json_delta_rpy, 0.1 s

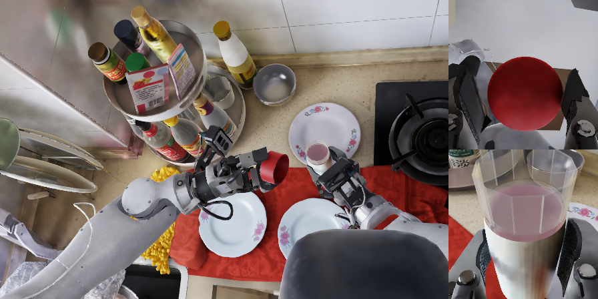R 445 96 112, 72 68 -9, 69 -73 0, 56. L 366 163 334, 33 -94 8, 17 15 97, 58. Camera 117 -10 1131, 31 30 -90, 10 -96 -28

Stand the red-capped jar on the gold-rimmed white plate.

{"right": {"position": {"x": 15.4, "y": 2.2, "z": -0.8}, "rotation": {"roll": 0.0, "pitch": -0.1, "yaw": -1.3}, "grip": 0.13}, "left": {"grip": 0.14}}
